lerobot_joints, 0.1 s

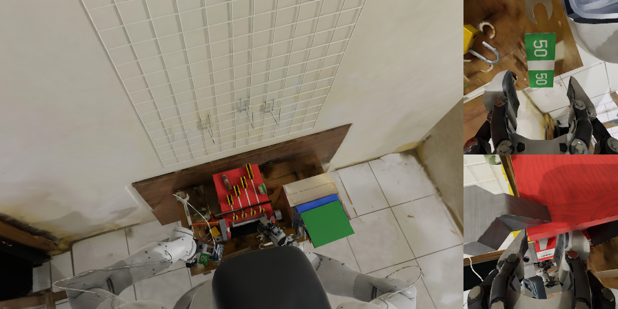R joints -72 -45 7 -84 45 -31 -13, 368 -66 132, 74 63 -22, -24 -6 -97, 33. L joints 69 -47 -18 -95 78 -40 -43, 246 192 61, -3 -14 -99, -98 18 0, 66. Camera 54 43 1481, 41 1 -91, 0 -100 -1
{"right_j1.pos": -71.9, "right_j2.pos": -44.7, "right_j3.pos": 6.6, "right_j4.pos": -84.0, "right_j5.pos": 44.7, "right_j6.pos": -31.0, "right_j7.pos": -13.4, "right_grip.pos": 26, "left_j1.pos": 68.5, "left_j2.pos": -46.8, "left_j3.pos": -17.6, "left_j4.pos": -94.9, "left_j5.pos": 77.6, "left_j6.pos": -40.3, "left_j7.pos": -43.5, "left_grip.pos": 52}

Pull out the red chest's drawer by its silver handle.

{"right_j1.pos": -71.3, "right_j2.pos": -46.1, "right_j3.pos": 6.8, "right_j4.pos": -82.7, "right_j5.pos": 45.0, "right_j6.pos": -30.7, "right_j7.pos": -13.0, "right_grip.pos": 26, "left_j1.pos": 68.5, "left_j2.pos": -46.8, "left_j3.pos": -17.6, "left_j4.pos": -94.9, "left_j5.pos": 77.6, "left_j6.pos": -40.3, "left_j7.pos": -43.5, "left_grip.pos": 52}
